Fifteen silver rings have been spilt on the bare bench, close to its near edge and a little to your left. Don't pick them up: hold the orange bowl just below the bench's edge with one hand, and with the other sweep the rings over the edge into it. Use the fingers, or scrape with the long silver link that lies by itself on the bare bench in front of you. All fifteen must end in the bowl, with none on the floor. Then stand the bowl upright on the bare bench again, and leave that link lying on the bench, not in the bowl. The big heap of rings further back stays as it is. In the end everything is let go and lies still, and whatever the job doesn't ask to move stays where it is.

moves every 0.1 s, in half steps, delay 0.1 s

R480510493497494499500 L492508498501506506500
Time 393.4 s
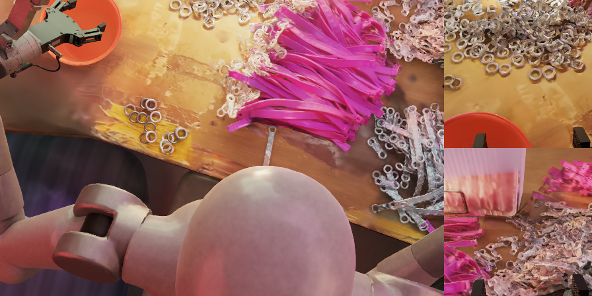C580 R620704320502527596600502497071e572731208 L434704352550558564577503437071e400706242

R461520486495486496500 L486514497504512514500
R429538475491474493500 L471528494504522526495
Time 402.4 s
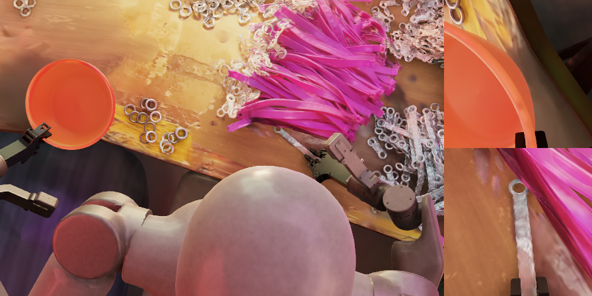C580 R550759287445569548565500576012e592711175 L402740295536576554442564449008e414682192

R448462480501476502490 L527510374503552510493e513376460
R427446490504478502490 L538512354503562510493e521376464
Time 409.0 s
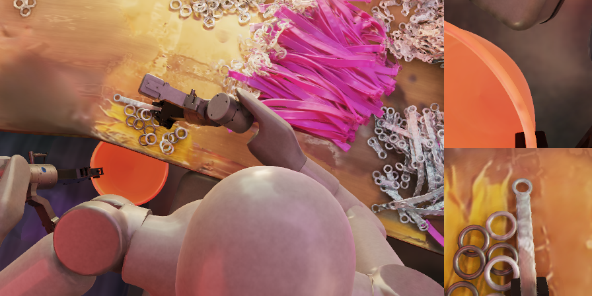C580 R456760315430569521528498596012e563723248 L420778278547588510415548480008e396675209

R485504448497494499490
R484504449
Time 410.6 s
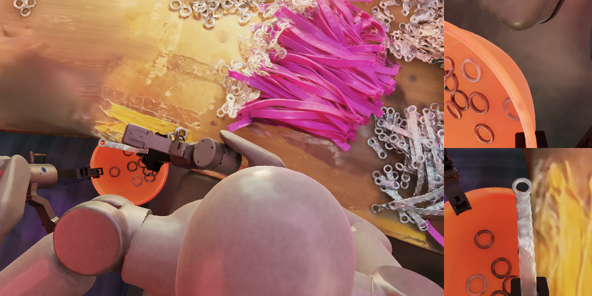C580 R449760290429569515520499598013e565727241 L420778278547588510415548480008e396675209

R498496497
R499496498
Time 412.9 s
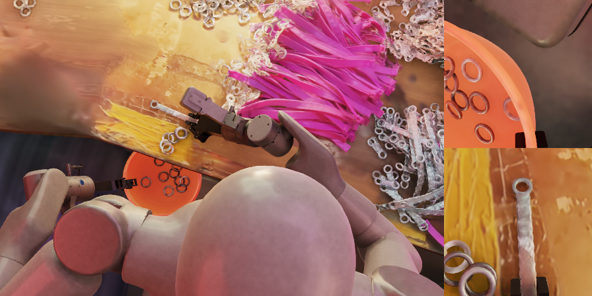C580 R479759310434570529540500592013e580725236 L441778271547588510415548480008e402676201

R499504498
R499504498
R499504498
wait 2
R495502484500496500490
R490502468
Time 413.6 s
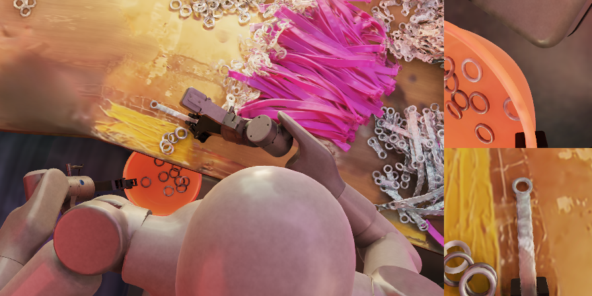C580 R478760309434570528539499592012e580726236 L441778271547588510415548480008e402676201

R490502460500494500490
R491502458500494500490
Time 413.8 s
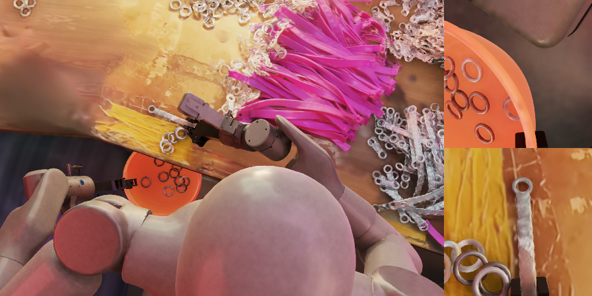C580 R477760305433569527537499593012e581726235 L441778271547588510415548480008e402676201

R491502458499494498490
R490502457499494498490
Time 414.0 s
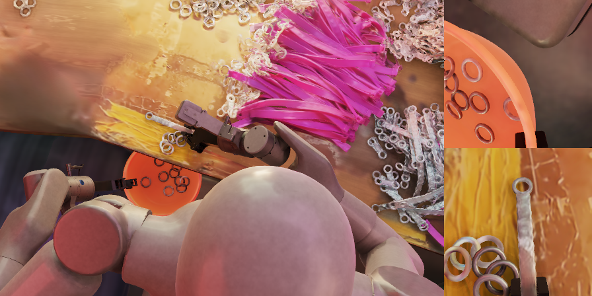C580 R476760301433570526535499594012e581726233 L441778271547588510415548480008e402676201

R491502458500494500490
R493502460498494501490
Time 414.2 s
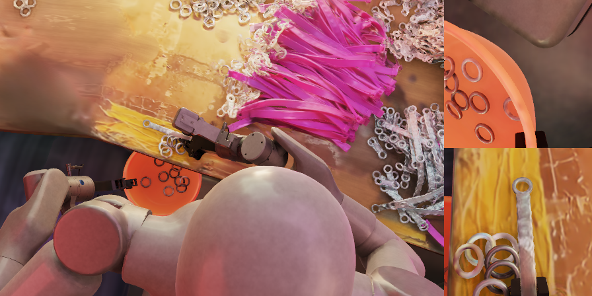C580 R475760297432570525533499594012e582726232 L441778271547588510415548480008e402676201

R491502458498494501490
R491502458500494500490
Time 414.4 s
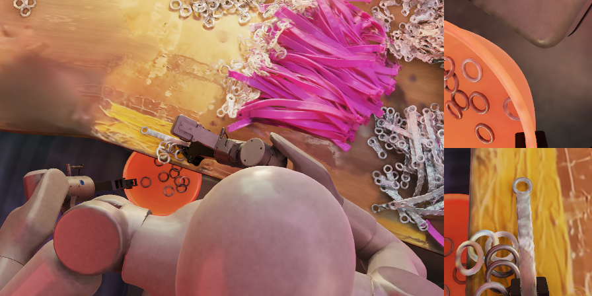C580 R473760293432569523531500595013e582727230 L441778271547588510415548480008e402676201

R491502458499494498490
R491502458499494498490
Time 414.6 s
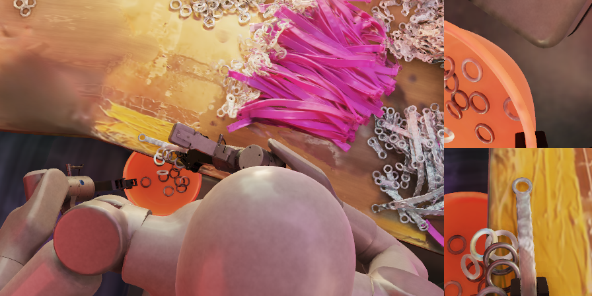C580 R472760289431569521529500596013e583727229 L441778271547588510415548480008e402676201

R490498460
R491494458500494500490
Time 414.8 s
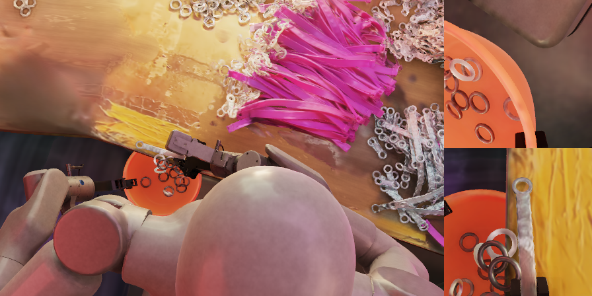C580 R471760285431570520528499596012e583727228 L441778271547588510415548480008e402676201

R496496474
R500496493
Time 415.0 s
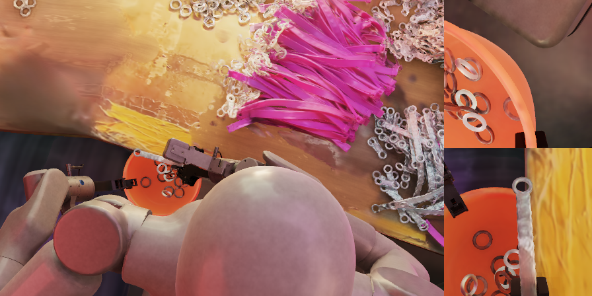C580 R471760282431570519526500597012e583727227 L441778271547588510415548480008e402676201

R501496502
R501496502
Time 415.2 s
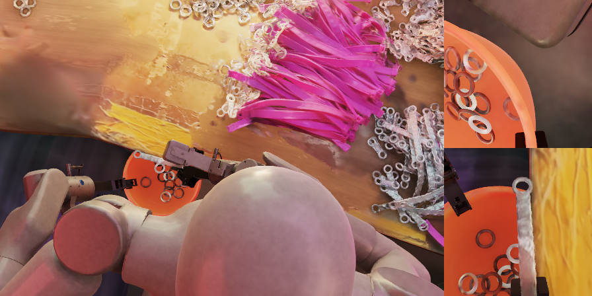C580 R471760282431570519526500597012e583727227 L441778271547588510415548480008e402676201

R500496500
R500496500
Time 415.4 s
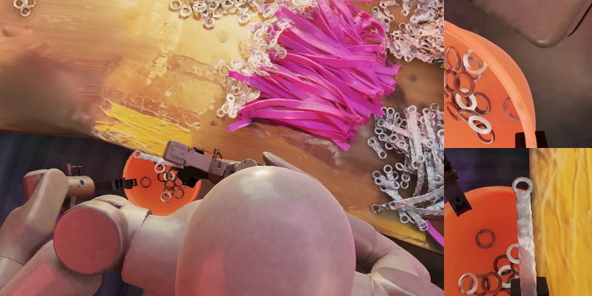C580 R471760282431570519526500597012e583727227 L441778271547588510415548480008e402676201

R501496502
hold
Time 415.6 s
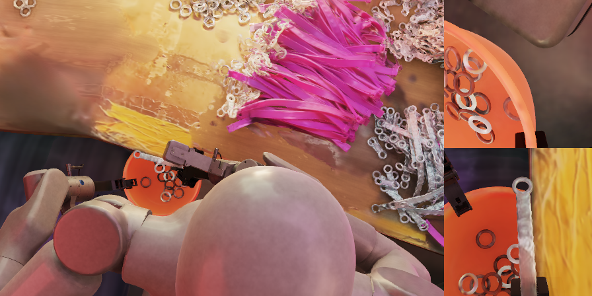C580 R471759282431570519526500597012e584727227 L441778271547588510415548480008e402675201

hold
R514484508 L480500482
R527470514502500503490 L460502464
R546472514 L439506445
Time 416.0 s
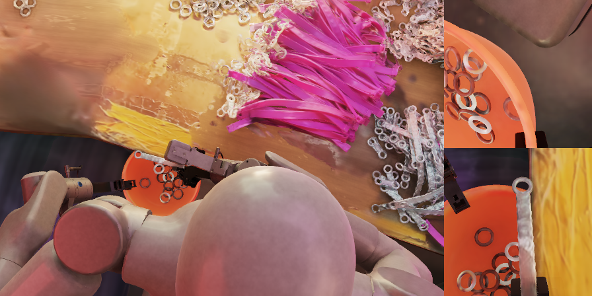C580 R473757283430569519525500597012e586726227 L437778269548587511415549481008e402672201

R558482507501502502490 L435504441
R569494503 L430504437e518468475
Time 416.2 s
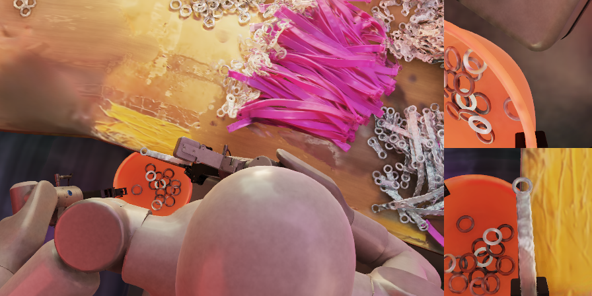C580 R479755283430568519526499597012e590724226 L432778263548587511415549482008e402668199

R573500498500504500490 L431504439e525480471
R574504495 L433482466503496501493
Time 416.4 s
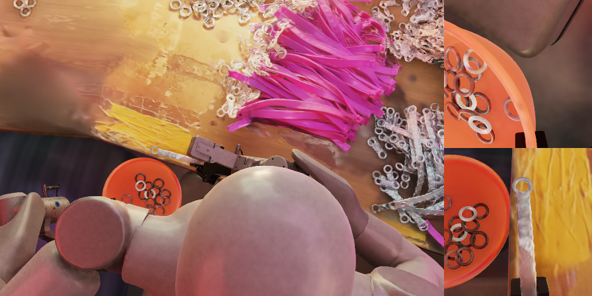C580 R486754283430568520527499596012e596722222 L425778257548587510415549482008e404665197

R573504494 L432462487507498500493
R574504495500504500490 L433448505509498499493e529502474
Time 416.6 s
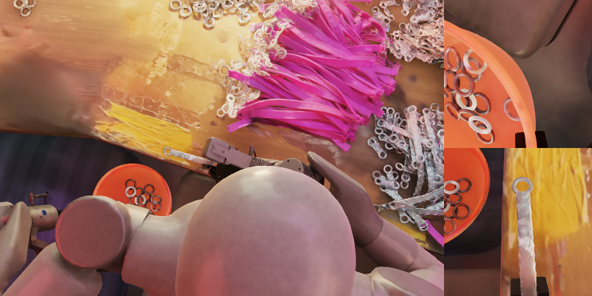C580 R493755282430568520527499596012e602719218 L419774256548587513415550483008e406664195

R576506494 L436446510509496499493e524506478
R574506491 L444438524513494499493
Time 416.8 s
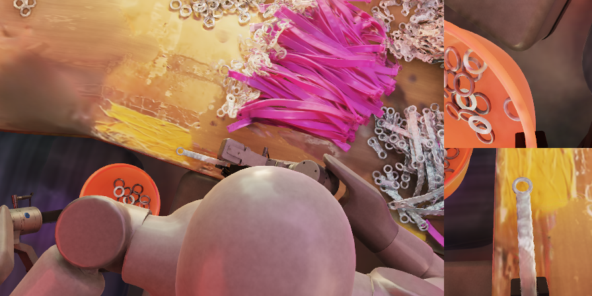C580 R500755282430568521528499596012e607715214 L413769257549586515415551484008e409664193

R575506493499504498490 L452434524513494499493
R574504495e535460453 L471424526515490498493e531502474
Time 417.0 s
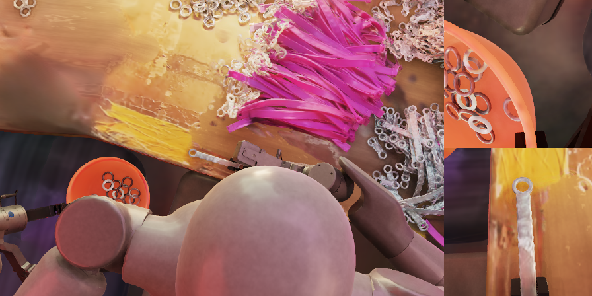C580 R508755281430568522529499596012e611711210 L408762260550584521416553486008e411663191

R574504495 L492414533518486494493
R571506495498504501490 L502416550519480493493
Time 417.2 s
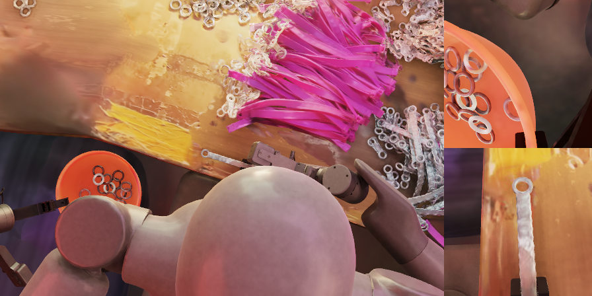C580 R515755281430568522529499596012e615706206 L408753263550582528418555485008e414663189

R570508493 L501422556515476494493
R548514495 L490450576508464493493e526580494
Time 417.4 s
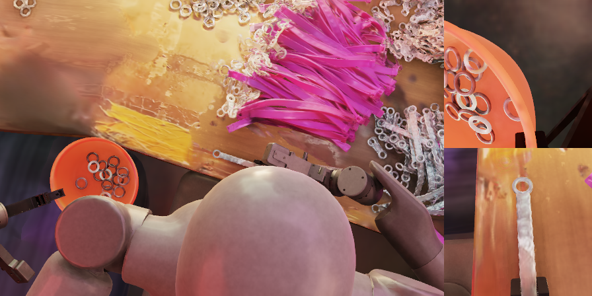C580 R521755280429567523530500595012e618702203 L408745268550579537421559481008e417666187

R528520500 L479474594499456491493e493558511
R509520499 L480484610501454490493
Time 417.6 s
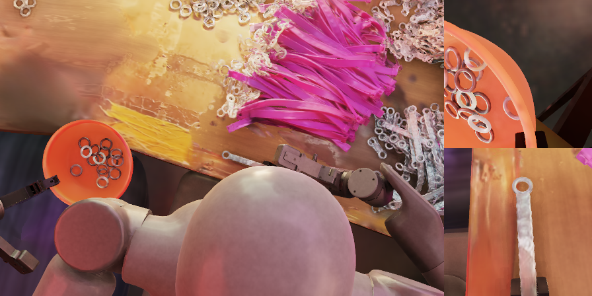C580 R524757280430568523530500595012e619700201 L406742278546577545427561470008e417671187

R505520501 L475492606492450491493
R502514499 L471496620488446488493e434472549
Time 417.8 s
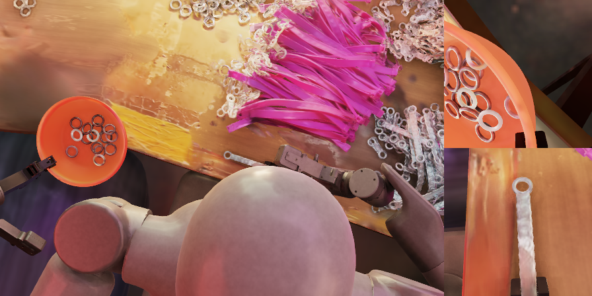C580 R525759280430568523531500595012e619700201 L404741285541576549432562461008e414672189

R500506500 L473496638486442488493e415458567
L473506638477444488493e402460586
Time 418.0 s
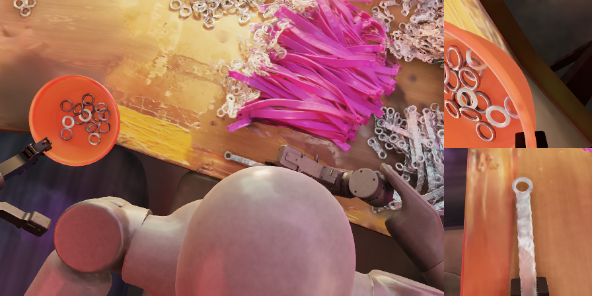C580 R525759280430568523531500595012e619700201 L401739297536575556440564452008e409670193

L479514632472450489493e405480601
L486520625471464494493e413502615
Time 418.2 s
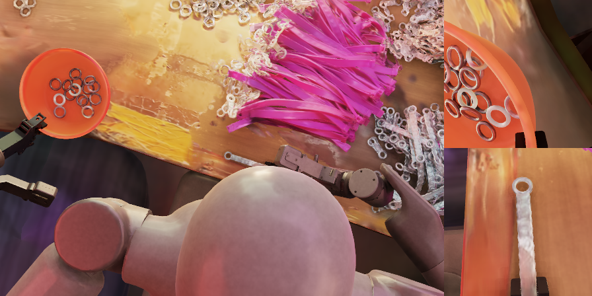C580 R525759280430568523531500595012e619700201 L398740310528579555454561436008e400668202

L491516613477480500493
L488510605483482503493
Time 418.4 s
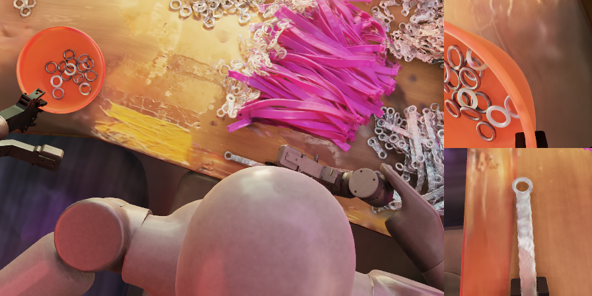C580 R525759280430568523531500595012e619700201 L398742322524583550460555427008e393668214

L489512598485484502493e461528607
L492516565489492502493e482540571
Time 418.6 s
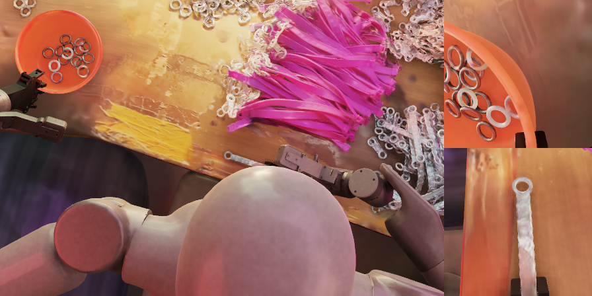C580 R525759280430568523531500595012e619700201 L396744330520587545464549421008e388670224

L495514543497496499493
L496520516
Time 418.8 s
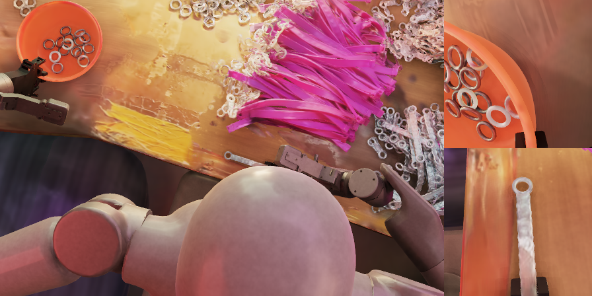C580 R525759280430568523531500595012e619700201 L396746335520588544465548420008e387672229

L497522507
L497514502e504522500
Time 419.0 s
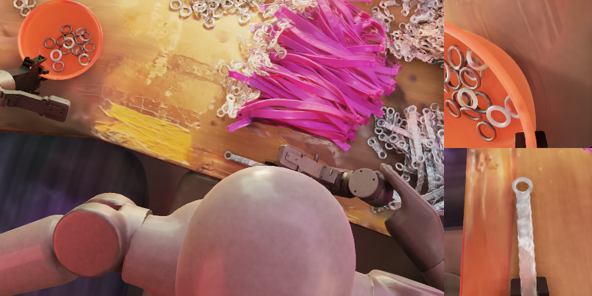C580 R525759280430568523531500595012e619700201 L396748336520588544465548420008e387673230

L497506499e505522497
hold
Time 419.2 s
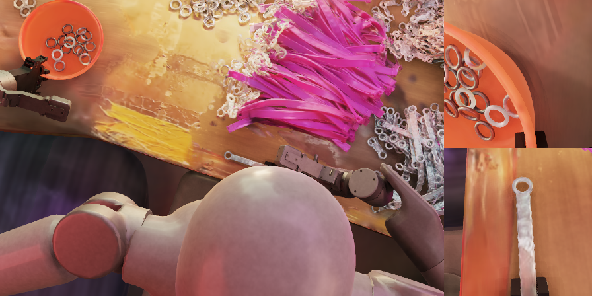C580 R525759280430568523531500595012e619700201 L396748336520588544465548420008e387675230

hold
hold
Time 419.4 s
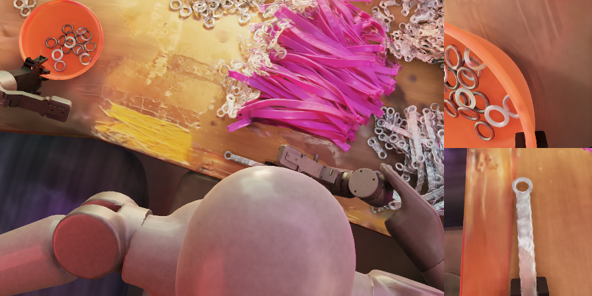C580 R525759280430568523531500595012e619700201 L396748336520587544465549420008e387675230

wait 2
R500500500499500498514 L497502499500500500515
R500498500499500498507 L497502499500500500515
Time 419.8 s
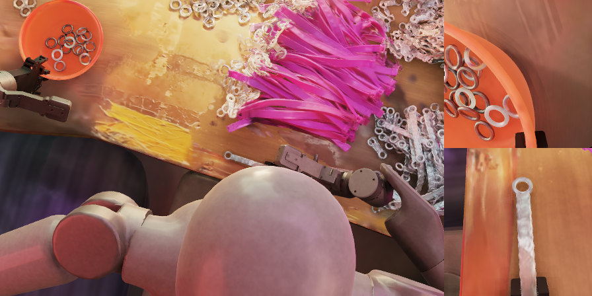C580 R525759280430568523531500595014e619700201 L396748336520588544465548420009e387675230

R500496500502500499513 L497498499500498500524
R502496499502500499507 L500494500500500500515
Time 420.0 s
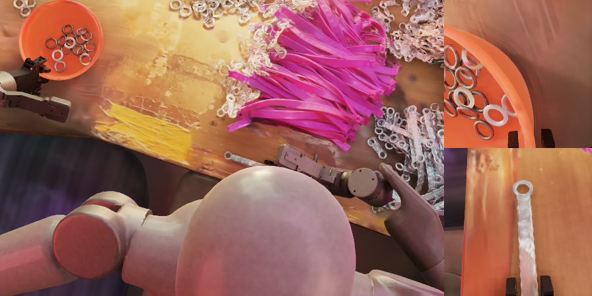C580 R525759280430568523531500595021e619700201 L395749335519588544465548419025e387675230

R502484499500500500509 L499480494500500500512
R504472502500500500505 L496470486500500500506e509514480
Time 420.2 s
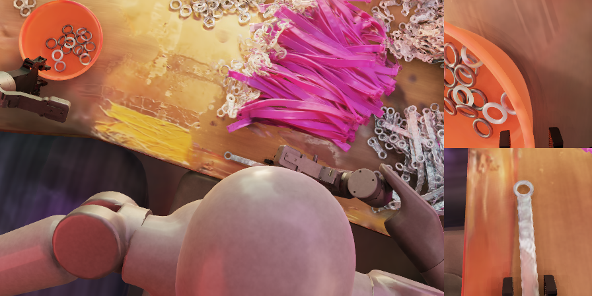C580 R525759280431568523531500595027e619700201 L395747335519588544465548419034e388676229

R506454506502500499506 L489454478501500502505e513516471
R509446507 L489440478
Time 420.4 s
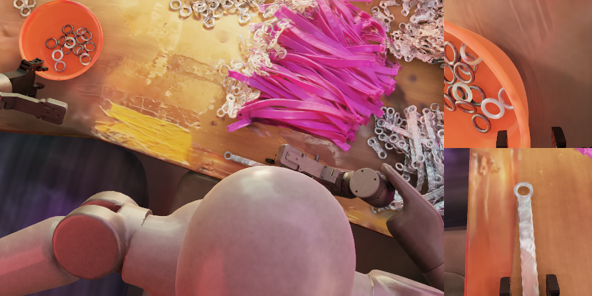C580 R525755280431569522532501595030e620699201 L394744332519588543465547419037e389677226

R510442508503500501505 L488434477
R510444508 L487436470
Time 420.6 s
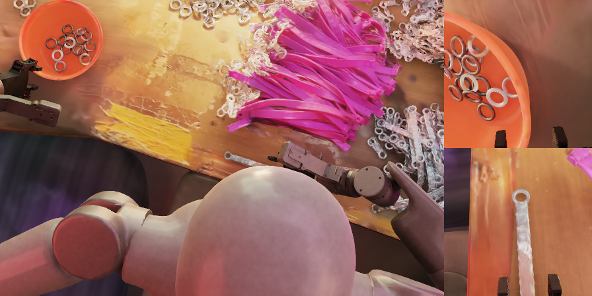C580 R526750280430568523532501595033e621697201 L393737330519588544465548419039e390677224

R506464506 L491462482
R502484503 L497488495
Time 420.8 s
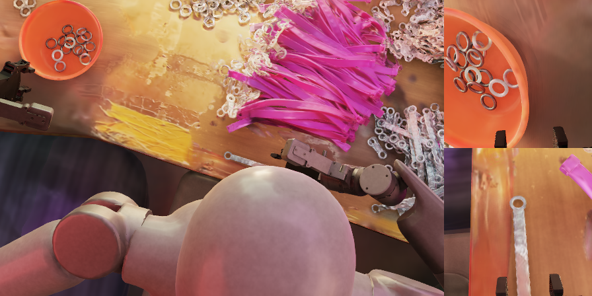C580 R527747281431568523532500595035e622696201 L392732328519588544465548419039e390677222

R500494500
R500494500
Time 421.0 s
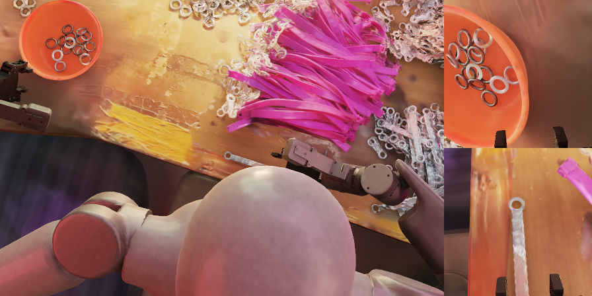C580 R527747281431568523532500595035e622695201 L392732328519588544465548419039e390677221

R500492500
R498492501
R498496501
